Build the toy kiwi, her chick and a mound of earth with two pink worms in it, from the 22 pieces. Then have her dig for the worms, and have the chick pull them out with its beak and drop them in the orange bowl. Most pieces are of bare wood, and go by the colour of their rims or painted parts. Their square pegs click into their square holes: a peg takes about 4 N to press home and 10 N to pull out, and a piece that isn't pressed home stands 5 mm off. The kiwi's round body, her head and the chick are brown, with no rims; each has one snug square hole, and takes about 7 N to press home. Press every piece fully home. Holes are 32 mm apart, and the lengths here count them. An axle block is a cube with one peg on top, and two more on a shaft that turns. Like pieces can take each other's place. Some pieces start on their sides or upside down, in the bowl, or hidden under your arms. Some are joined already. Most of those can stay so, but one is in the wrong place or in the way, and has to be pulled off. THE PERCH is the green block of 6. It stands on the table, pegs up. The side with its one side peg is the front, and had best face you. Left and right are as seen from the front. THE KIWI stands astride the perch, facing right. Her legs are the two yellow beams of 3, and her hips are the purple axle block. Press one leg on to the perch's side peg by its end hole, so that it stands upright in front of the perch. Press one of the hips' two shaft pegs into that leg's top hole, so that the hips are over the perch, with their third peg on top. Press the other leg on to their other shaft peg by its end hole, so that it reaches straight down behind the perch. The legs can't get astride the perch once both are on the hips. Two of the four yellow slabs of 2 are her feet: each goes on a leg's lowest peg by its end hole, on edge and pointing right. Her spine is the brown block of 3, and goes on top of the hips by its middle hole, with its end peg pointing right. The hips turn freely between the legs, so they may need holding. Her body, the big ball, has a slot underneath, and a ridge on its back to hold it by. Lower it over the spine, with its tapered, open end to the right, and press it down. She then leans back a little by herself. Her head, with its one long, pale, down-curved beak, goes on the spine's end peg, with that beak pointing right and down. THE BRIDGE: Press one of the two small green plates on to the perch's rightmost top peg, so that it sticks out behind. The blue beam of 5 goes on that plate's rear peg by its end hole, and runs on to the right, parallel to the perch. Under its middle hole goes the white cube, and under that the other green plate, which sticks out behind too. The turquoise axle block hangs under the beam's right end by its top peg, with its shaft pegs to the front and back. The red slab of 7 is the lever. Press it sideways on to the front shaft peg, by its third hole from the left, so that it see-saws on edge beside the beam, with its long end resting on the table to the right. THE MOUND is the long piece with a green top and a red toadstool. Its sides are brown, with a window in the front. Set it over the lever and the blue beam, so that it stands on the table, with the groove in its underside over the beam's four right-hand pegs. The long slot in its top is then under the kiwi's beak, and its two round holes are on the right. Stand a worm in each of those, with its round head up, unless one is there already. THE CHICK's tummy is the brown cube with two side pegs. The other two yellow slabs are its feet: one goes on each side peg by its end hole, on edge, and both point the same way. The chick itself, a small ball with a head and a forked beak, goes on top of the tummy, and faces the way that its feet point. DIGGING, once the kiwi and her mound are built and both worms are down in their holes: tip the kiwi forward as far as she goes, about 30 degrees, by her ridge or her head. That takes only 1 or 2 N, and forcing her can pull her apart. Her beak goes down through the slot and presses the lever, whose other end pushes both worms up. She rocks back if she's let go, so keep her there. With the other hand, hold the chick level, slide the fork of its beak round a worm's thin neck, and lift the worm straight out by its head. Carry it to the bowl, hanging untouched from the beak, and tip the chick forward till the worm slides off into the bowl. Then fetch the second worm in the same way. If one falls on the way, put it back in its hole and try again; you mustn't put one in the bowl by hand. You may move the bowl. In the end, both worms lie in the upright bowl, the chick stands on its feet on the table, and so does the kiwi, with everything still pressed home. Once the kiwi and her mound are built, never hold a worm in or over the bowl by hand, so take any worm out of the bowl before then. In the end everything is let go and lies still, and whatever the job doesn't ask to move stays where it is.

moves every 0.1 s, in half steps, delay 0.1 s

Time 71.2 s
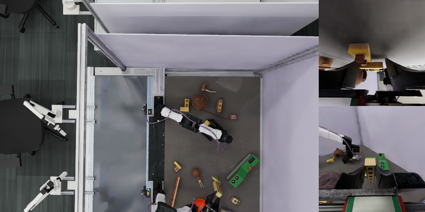C588 R584939120561483577579503438031 L573999227481597518433500426081

L496494502
L496496500
L496494502
L496494502
L496494502
L496496502
L496496502
L496494502
L496496502
L496496502
L496494502
L496496502
L496496502
L496494502
L496496502
L496496502
L496496502
L496494502
L496496502
L496496502
L496496502
L496496502
L496496502
L496496502
L496496502
L496496502
L496496502
L496496502
L496496502500500502460
L496496502500500502460
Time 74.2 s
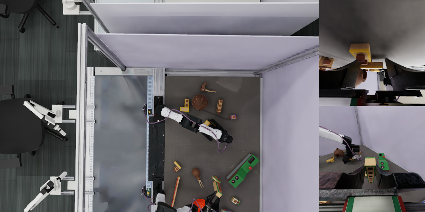C588 R584939120561483577579503438031 L573999227482597517433501426076

L496498502500500502460
L496498502500500502460
L494498500500500502460
L494498500500500502460
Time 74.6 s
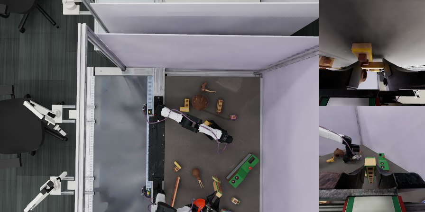C588 R584939120561483577579503438031 L573999227482597517433501426063

L494498502
L494498502
L494500502
L494500502
L494500502
L494500502
L494500502
L494500502
L494500502
L494500502
L494502502
L494502502
L496502502
L496502502
L496502502
L496502502
L496502500
L496502500
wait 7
L498494502
L498486502
L502470498502500498490
